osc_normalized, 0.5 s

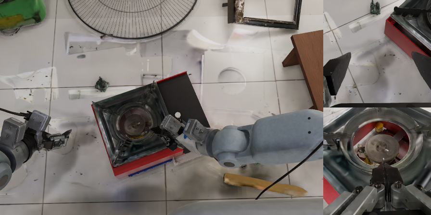R 355 85 143, 32 67 -67, 89 -46 -3, 2. L 353 355 226, 53 -24 -82, -42 -91 -1, 81. Camera 105 62 1183, 30 -1 -96, -2 -100 0

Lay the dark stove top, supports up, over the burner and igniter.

[0.007, 0.002, -0.086, 0.000, 0.000, 0.000, 1.00, 0.000, 0.000, 0.000, 0.000, 0.000, 0.000, -0.58]
